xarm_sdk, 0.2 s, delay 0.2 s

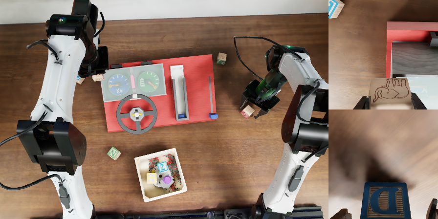R 347 -277 29, -26 29 -92, -75 -67 0, 55. L 437 215 178, 13 4 -99, 12 -99 -3, 29. Camera 34 36 895, 36 -2 -93, -4 -100 1
right.set_servo_cartesian([347.2, -276.6, 28.9, 179.8, 22.8, -48.3])
right.set_gripper_position(475)
left.set_servo_cartesian([436.6, 215.2, 178.0, -178.3, -7.5, 6.7])
left.set_gripper_position(248)

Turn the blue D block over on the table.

right.set_servo_cartesian([347.0, -276.8, 28.9, 179.8, 22.8, -48.3])
right.set_gripper_position(480)
left.set_servo_cartesian([417.6, 266.6, 151.6, -177.9, -2.6, 8.0])
left.set_gripper_position(0)
